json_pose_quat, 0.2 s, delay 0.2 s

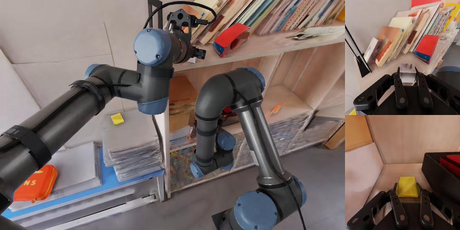R 569 -399 182, 90 -3 -44, -4 -100 0, 56. L 461 -257 691, 66 -62 -42, -69 -73 0, 40. Camera -116 11 993, 68 -23 -70, -32 -95 0
{"right": {"position": [0.569, -0.399, 0.182], "rotation": [0.008, 0.849, -0.016, 0.528], "gripper": 0.056}, "left": {"position": [0.461, -0.257, 0.691], "rotation": [0.198, 0.784, -0.311, 0.499], "gripper": 0.040}}

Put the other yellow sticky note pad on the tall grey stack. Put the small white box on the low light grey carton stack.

{"right": {"position": [0.537, -0.390, 0.195], "rotation": [0.008, 0.850, -0.016, 0.527], "gripper": 0.039}, "left": {"position": [0.445, -0.237, 0.716], "rotation": [0.198, 0.785, -0.310, 0.499], "gripper": 0.024}}
